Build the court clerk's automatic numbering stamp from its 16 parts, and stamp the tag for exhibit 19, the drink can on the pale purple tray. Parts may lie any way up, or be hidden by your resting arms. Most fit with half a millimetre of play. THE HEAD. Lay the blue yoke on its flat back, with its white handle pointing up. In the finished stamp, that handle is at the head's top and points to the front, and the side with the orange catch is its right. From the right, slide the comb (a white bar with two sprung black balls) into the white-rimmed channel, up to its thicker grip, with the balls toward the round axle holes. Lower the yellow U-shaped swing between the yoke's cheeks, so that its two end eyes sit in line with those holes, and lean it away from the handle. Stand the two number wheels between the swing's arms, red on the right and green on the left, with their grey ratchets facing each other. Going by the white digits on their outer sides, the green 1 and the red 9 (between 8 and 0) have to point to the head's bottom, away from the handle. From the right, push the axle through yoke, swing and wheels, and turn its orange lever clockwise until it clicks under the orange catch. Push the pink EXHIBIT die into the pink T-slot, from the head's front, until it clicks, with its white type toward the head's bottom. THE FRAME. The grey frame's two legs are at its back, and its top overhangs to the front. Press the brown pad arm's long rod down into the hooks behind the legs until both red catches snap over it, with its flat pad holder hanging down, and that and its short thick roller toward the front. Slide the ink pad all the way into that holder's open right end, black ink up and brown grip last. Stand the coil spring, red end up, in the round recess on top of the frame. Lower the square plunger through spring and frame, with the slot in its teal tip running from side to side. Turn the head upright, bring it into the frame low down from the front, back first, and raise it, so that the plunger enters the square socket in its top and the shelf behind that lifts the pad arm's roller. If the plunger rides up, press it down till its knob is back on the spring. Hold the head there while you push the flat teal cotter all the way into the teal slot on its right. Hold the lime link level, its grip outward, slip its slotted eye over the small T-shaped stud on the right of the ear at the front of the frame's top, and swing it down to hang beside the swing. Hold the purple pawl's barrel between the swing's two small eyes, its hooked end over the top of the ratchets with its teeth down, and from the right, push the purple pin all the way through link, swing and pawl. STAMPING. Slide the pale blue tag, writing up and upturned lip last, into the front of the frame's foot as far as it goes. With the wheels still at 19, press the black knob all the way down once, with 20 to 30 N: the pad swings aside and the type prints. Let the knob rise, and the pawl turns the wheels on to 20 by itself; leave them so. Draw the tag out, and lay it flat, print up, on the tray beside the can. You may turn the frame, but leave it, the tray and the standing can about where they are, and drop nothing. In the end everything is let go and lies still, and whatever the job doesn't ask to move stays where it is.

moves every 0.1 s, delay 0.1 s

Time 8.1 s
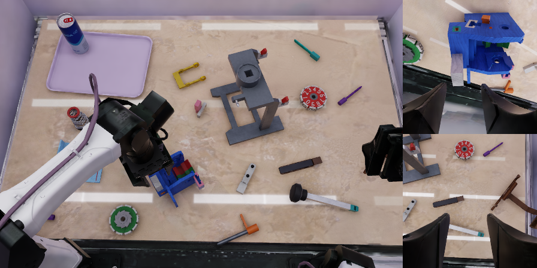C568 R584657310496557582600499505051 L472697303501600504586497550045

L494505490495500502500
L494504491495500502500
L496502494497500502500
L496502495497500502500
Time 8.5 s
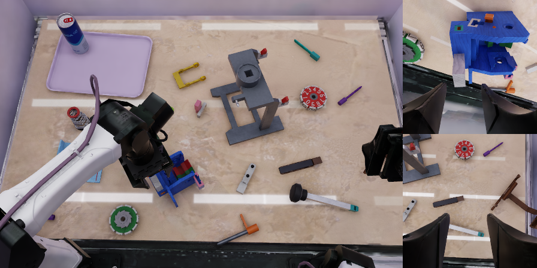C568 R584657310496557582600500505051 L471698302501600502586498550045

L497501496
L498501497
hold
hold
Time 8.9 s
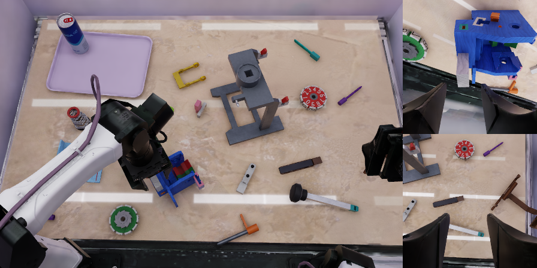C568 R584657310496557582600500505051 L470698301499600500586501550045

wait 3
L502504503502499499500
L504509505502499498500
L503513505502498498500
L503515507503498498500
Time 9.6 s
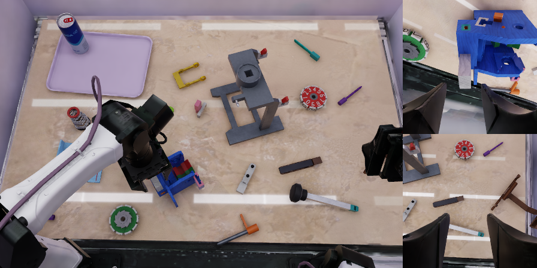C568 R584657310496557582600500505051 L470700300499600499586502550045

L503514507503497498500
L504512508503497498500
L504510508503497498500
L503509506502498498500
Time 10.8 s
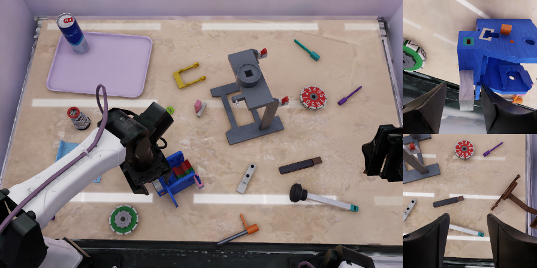C568 R584657310496557582600500505051 L469707300499600499586502551045

L502501503
L501500502
hold
hold
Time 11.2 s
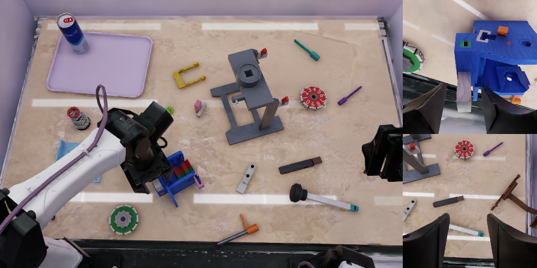C568 R584657310496557582600500505051 L470707301500600500586500552045

L500500500500500500460
L500500500500500500460
L500500500500500500468
L500500500500500500485
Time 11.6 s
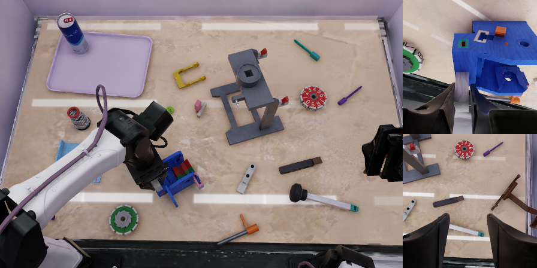C568 R584657310496557582600500505051 L470707301500600500586500552016

L500500500500500501485
L499500499500500501485
L500495500501500500490
L501489501
L499485499
L498480497
L498474497
L500468499
L503466503502500499490
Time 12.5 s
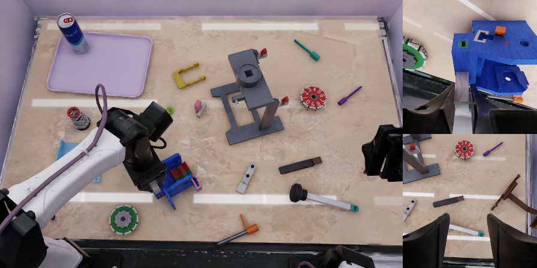C568 R584657310496557582600500505051 L469705299498600497586504552016

L505467507504500498490
L504474506504500498490
L503481503503500498490
L502485502
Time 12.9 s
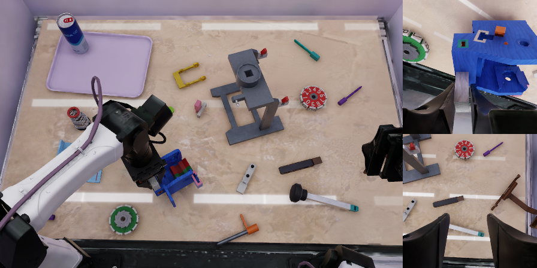C568 R584657310496557582600500505051 L469701300498600497586503552016

L503486503503500498490
L504486504503500498490
L504486505504500498490
L504487505504500498490
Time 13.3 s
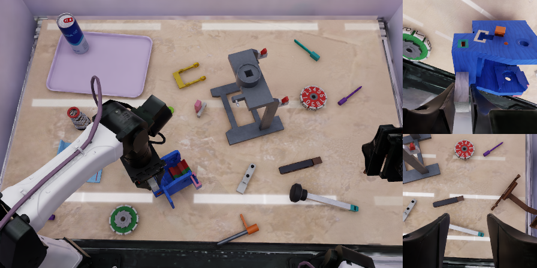C568 R584657310496557582600500505051 L469699300498600497586503552016

L502491503503500498490
L501495501
L500496500
L500498500
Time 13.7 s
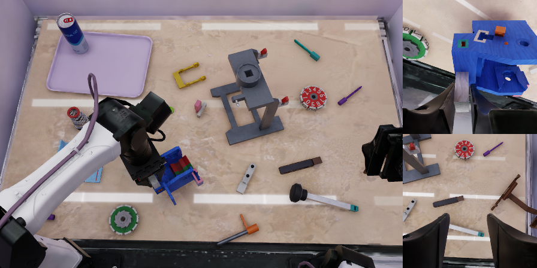C568 R584657310496557582600500505051 L470697301500600499586501552016

hold
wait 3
L503501501500505500490
L505502500499510501490
L506503500499515501490
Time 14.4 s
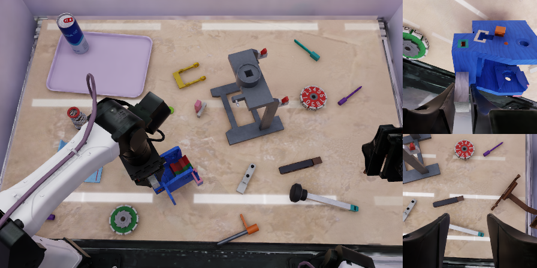C568 R584657310496557582600500505051 L470697301500600500586500551016

L507505499498519502490
L507508499497524503490
L506509500496527504490
L507508502497530503490
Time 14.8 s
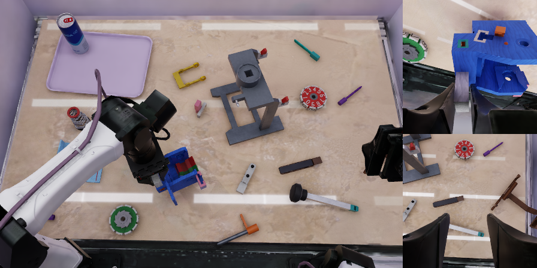C568 R584657310496557582600500505051 L473696302501600501593499536016

L506507502497531503490
L506507502497532503490
L505507502497532503490
L505507502497533504490
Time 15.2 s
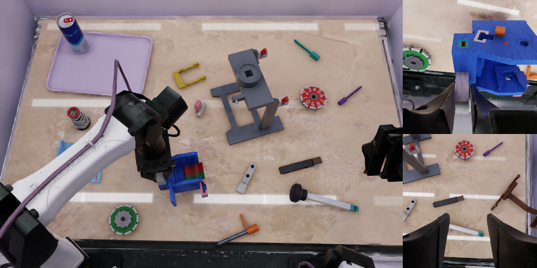C568 R584657310496557582600500505051 L475696303501600501599499511016

L505507501497533504490
L505507501497533504490
L505507501497533504490
L505507502497532504490
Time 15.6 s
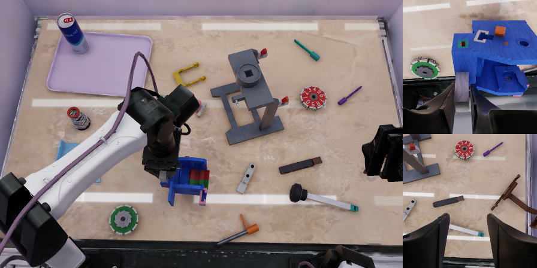C568 R584657310496557582600500505051 L478695304500600502599500484016

L505507503497532504490
L505508502497532504490
L505508502497533504490
L505508502497533504490
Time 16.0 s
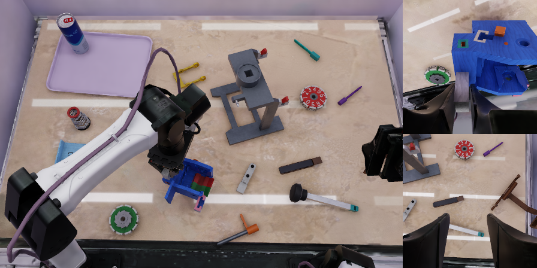C568 R584657310496557582600500505051 L480695306500600503591501458016

L505508502497533504490
L506508503497532504490
L505508503497532504490
L506508503497533505490
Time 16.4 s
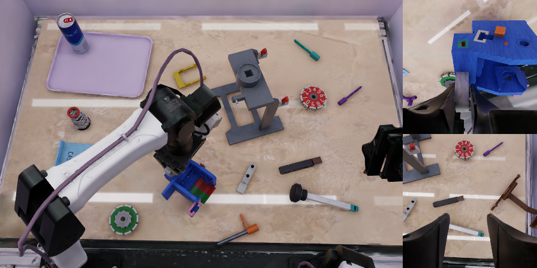C568 R584657310496557582600500505051 L483694307500600503576502435016

L505508503497533505490
L506508502497533505490
L505509502496532505490
L505509502496532505490
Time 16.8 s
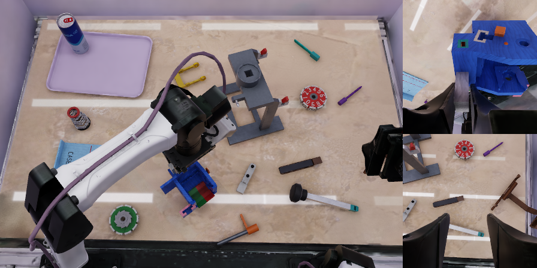C568 R584657310496557582600500505051 L485694309500600504556503417016

L505509503497532505490
L506509503497533505490
L506508502497533505490
L507508503497533505490
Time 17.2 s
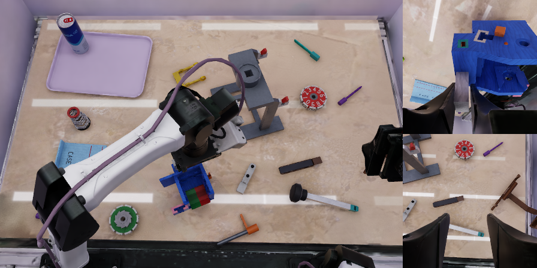C568 R584657310496557582600500505051 L488694310500600504532504405016

L506509503497533505490
L506510503497533506490
L506510503497533506490
L507508503497531505490
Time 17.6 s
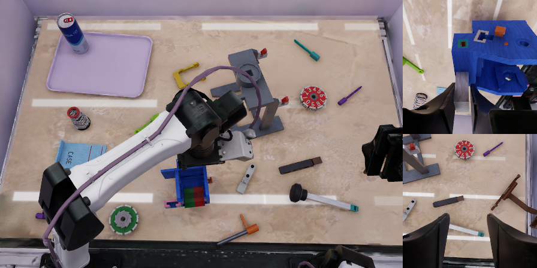C568 R584657310496557582600500505051 L491693311501600504505504400016

L507507503497530504490
L504511501497522503490
L502515500496515503490
L501520498496509503490
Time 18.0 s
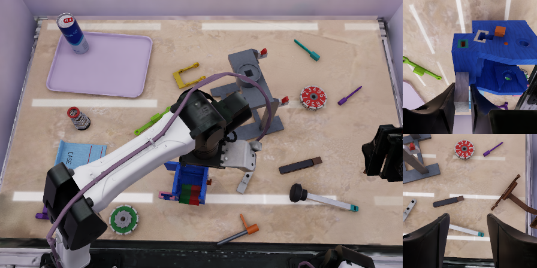C568 R584657310496557582600500505051 L492693313502600505485505401016

L501523497496506503490
L500526497495504503490
L499526496495504503490
L499523496495504503490
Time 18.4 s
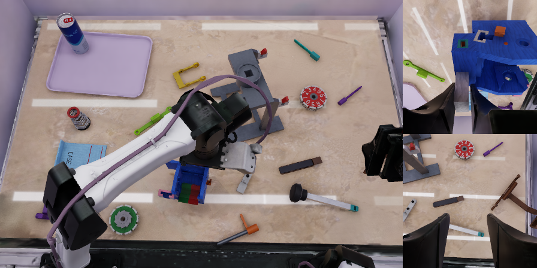C568 R584657310496557582600500505051 L493694313502600505483506402016

L499521495495503503490
L499518495495503503490
L498518494495503503490
L497518494495503503490
L497518494495503504490
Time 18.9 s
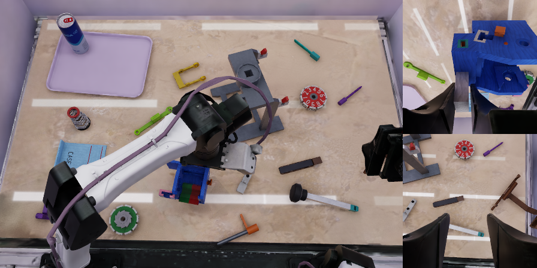C568 R584657310496557582600500505051 L493696314502600505482506402016

L498515495495503503490
L499510497497502502490
L499506497498501502490
L499503498
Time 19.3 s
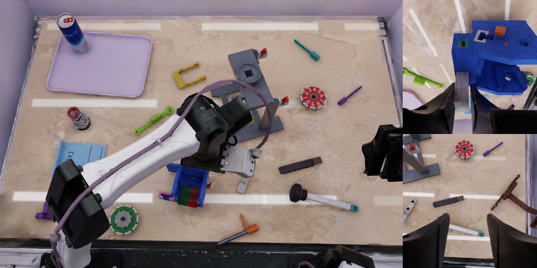C568 R584657310496557582600500505051 L492699312500600502480502402016

hold
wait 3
L502504501500500499490
L503509502
L503510502
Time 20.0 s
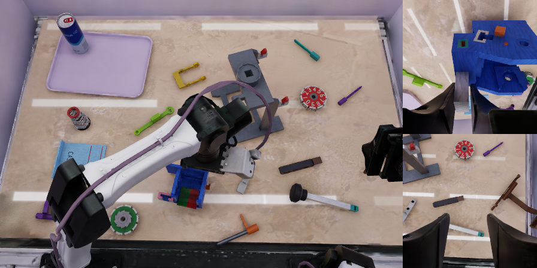C568 R584657310496557582600500505051 L493700312500600502480501402016

L502512502
L502512501
L501510501
L501509502
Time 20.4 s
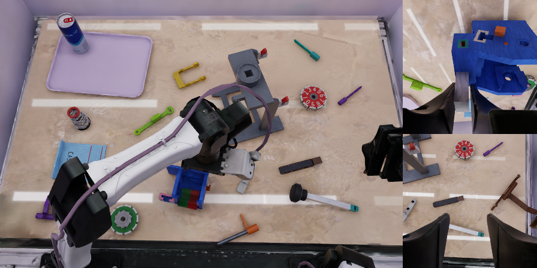C568 R584657310496557582600500505051 L492704312499600501480501402016

L500508503
L500507503
L498507502500500500490
L498506501
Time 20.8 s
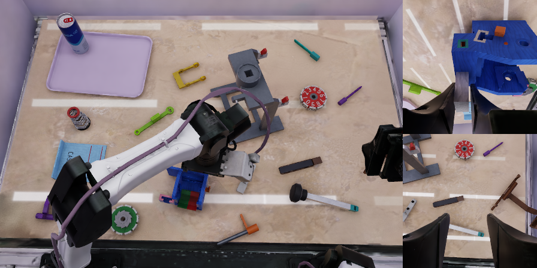C568 R584657310496557582600500505051 L492706312499600501480501402016

L498504501
L498503502
L499500502
L499500502
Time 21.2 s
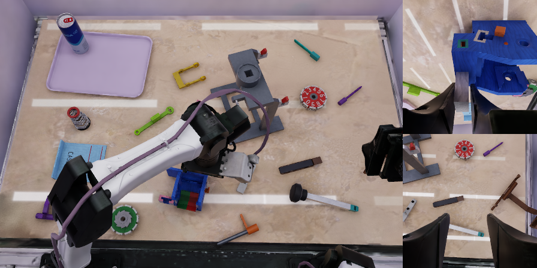C568 R584657310496557582600500505051 L492707312499600501479500402016

L499500502
L499500502
L499500502
hold
hold
L500501501500499500526
L499500500500499500526
L499500500499499500524
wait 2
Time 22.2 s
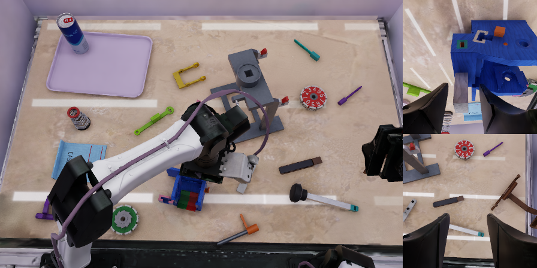C568 R584657310496557582600500505050 L492707312499600500480500402040

L501499501
hold
L502495501
L502492501501500499500
L500487500
L498482498500500501500
L498475498
L499470499
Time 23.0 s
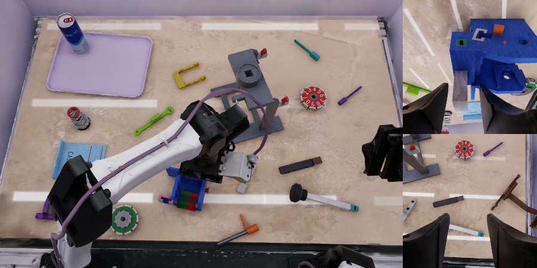C568 R584657310496557582600500505050 L492705312498600500480499402040

L500472500501500500500
L501476500
L500483500
L499489499
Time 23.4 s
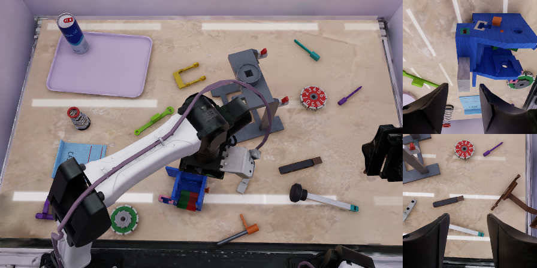C568 R584657310496557582600500505050 L493698313500600501480501402040

L498495498
L499497498
L500497499
L500497500
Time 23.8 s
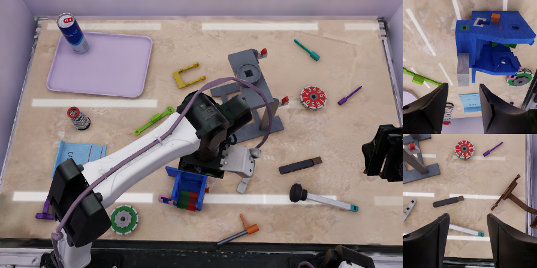C568 R584657310496557582600500505050 L492698312499600500480500402040

L500498500
hold
hold
hold
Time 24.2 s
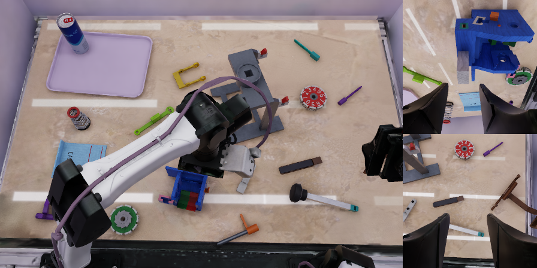C568 R584657310496557582600500505050 L492697312499600500480500402040

hold
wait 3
L504497501502496499500
L507495500504492499500
L511492499505488498500
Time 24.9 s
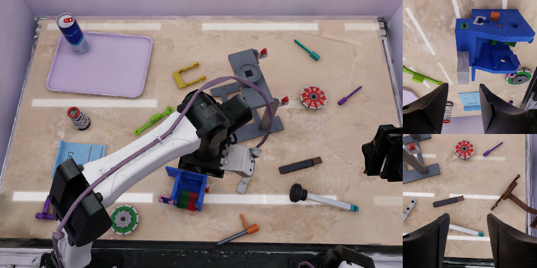C568 R584657310496557582600500505050 L492697313499600501482501402040

L512492497506486499500
L517490496507481497500
L520488496507477496500
L523486496508474494500
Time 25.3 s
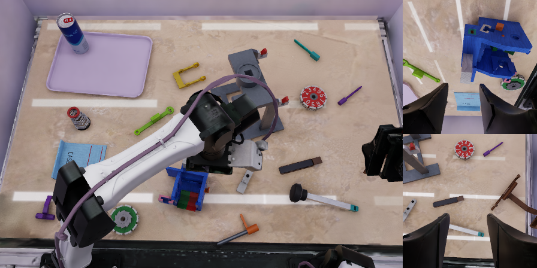C568 R584657310496557582600500505050 L497693312501600508496508400040

L524486497508473493500
L523490498507476493500
L522493500506479492500
L521496502506481492500
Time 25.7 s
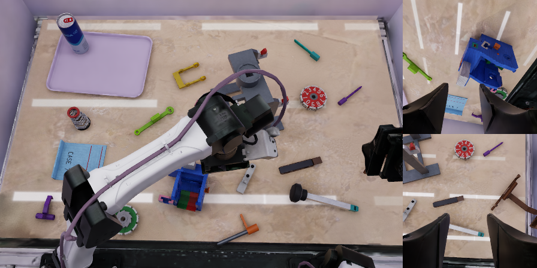C568 R584657310496557582600500505050 L504689312506599515518514403040

L522496503506483491500
L527497503507480489500
L531499502508478488500
L530506499507475488500
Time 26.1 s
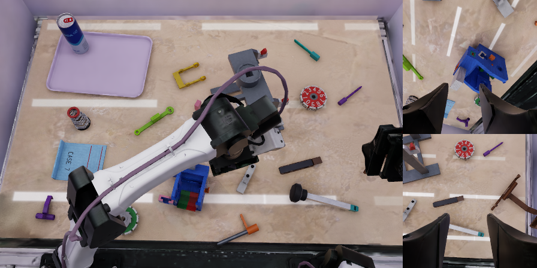C568 R584657310496557582600500505050 L508689312509598520535516408040

L528511497506473487500
L528519498506473486500
L527528499505472485500
L528531500506472484500
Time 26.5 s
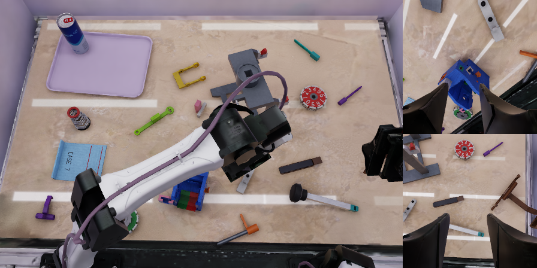C568 R584657310496557582600500505050 L514695310510596526557516419040

L532527502508472481500
L533527504508473481500
L533526504508475481500
L528520505507479484500
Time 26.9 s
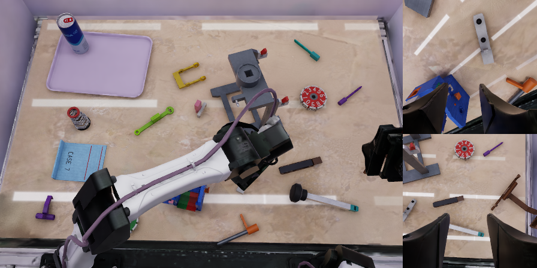C568 R584657310496557582600500505050 L520707308513594532575511435040

L526518504506482485500
L525516503505484486500
L522518502504486488500
L518517501503489490500
